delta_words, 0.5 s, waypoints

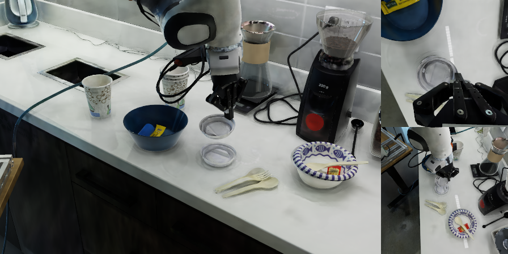R 101 561 986, 12 98 13, 72 -17 67, 3. Camera 672, 0 52 85, 100 0 0

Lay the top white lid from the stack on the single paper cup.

R left 186 up 65 away 108 tipnear 3 cw 1 tipleft 3 close 3
